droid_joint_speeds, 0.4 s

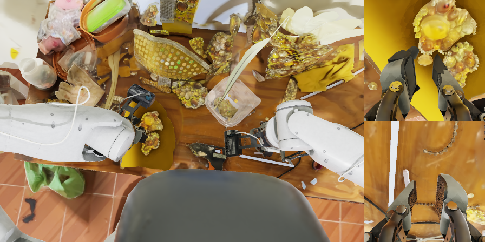R joints -10 -35 -4 -114 -27 -35 70, 327 -184 33, -1 10 -99, 99 15 0, 24. L joints -26 -49 51 -124 -33 39 -16, 328 165 37, 24 -11 -96, -40 -92 0, 16. Camera 180 23 944, 20 2 -98, 10 -100 0

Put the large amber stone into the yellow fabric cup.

[0.00, 0.00, 0.00, 0.00, 0.00, 0.00, 0.00, 0.80, 0.00, 0.01, 0.00, 0.00, 0.00, 0.00, -0.01, 0.76]
